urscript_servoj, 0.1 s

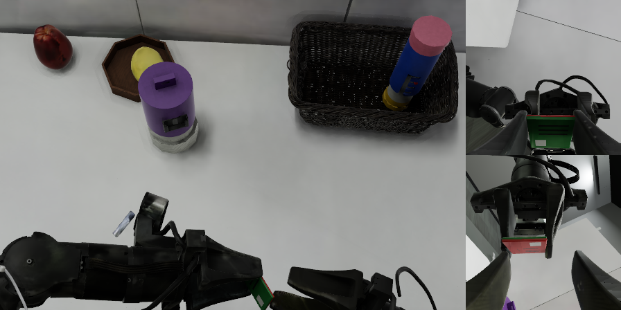R joints 27 50 -17 -59 -60 -17, 135 -68 347, 28 94 18, 30 -26 92, 49. L joints -44 64 -47 -77 39 -13, 150 -19 341, 12 -95 -29, 31 -24 92, 33. Camera 16 -16 951, 41 3 -91, 7 -100 0
servoj([0.4676, 0.8664, -0.3041, -1.0277, -1.0397, -0.3029]) # right
rq_move(130) # right
servoj([-0.7651, 1.1187, -0.8269, -1.3489, 0.6774, -0.2215]) # left
rq_move(171) # left

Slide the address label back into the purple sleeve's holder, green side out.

servoj([0.2747, 0.7659, -0.2522, -1.1870, -1.1534, -0.1539]) # right
rq_move(128) # right
servoj([-0.7699, 1.1763, -0.8456, -1.3577, 0.5396, -0.1666]) # left
rq_move(198) # left
